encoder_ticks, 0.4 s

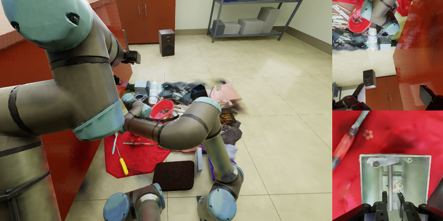R joints -37 -122 -85 -66 84 113, 532 195 59, 5 -9 -99, 87 50 0, 19. L joints -75 -55 -83 -77 84 15, 348 152 689, 82 11 -56, -3 99 15, 88. Camera -80 -2 889, 68 0 -73, -2 -100 -2
1622,661,1082,1294,3007,3335,19,1191,1425,1105,1173,3002,2215,88

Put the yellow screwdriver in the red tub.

1657,724,1090,1238,3014,3239,18,1191,1425,1105,1173,3002,2215,88
